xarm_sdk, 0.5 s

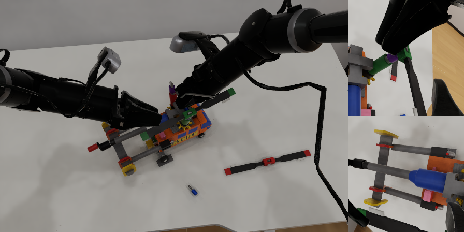R 373 -38 179, 5 55 -84, 47 -75 -46, 8. L 321 31 221, -11 -92 -38, -79 -15 59, 25. Camera 19 24 718, 51 -6 -86, -11 -99 0
right.set_servo_cartesian([372.8, -37.8, 179.5, -151.2, -17.3, 22.9])
right.set_gripper_position(66)
left.set_servo_cartesian([320.6, 30.9, 221.2, 122.7, -45.5, -31.6])
left.set_gripper_position(216)

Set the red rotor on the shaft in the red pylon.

right.set_servo_cartesian([381.9, -46.2, 197.6, -151.2, -17.3, 22.8])
right.set_gripper_position(55)
left.set_servo_cartesian([320.7, 30.9, 221.3, 122.7, -45.4, -31.6])
left.set_gripper_position(211)
